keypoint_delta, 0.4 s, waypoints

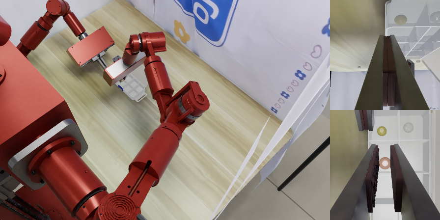R -162 974 720, -25 93 28, 73 -1 68, 9. L -203 987 740, 56 60 -57, 73 -2 69, 0. Camera 1024, 0 86 51, 100 0 0

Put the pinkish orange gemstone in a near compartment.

R500510502503501503494501495 L499502501497503500496503500
